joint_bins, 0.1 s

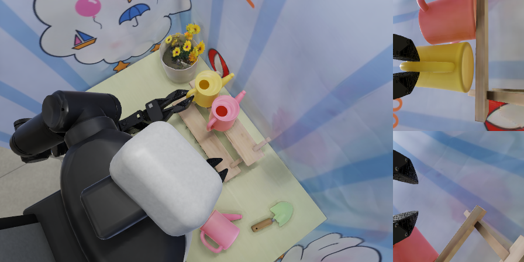R joints 21 -23 61 -107 -137 -12 71, 254 -16 211, 94 6 33, 15 80 -58, 45. L joints 50 16 -1 -106 -171 54 -2, 282 255 229, 96 -11 24, 10 99 3, 14. Camera 133 -48 1047, 12 21 -97, 86 -50 0

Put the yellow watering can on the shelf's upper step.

128 128 128 128 128 128 128 126 127 128 127 131 129 130 129 0
